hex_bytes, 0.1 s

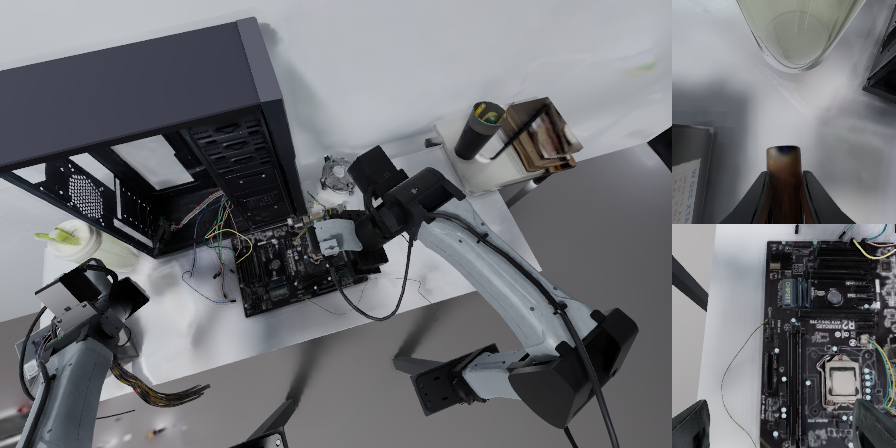R 1 567 160, -56 81 -18, -31 0 95, 72. L -461 688 111, -39 82 42, 74 1 67, 16. Camera 771, 0 93 37, 100 0 0

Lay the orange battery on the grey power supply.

8008008008008008004377EB6DC79D7F5806806FE9
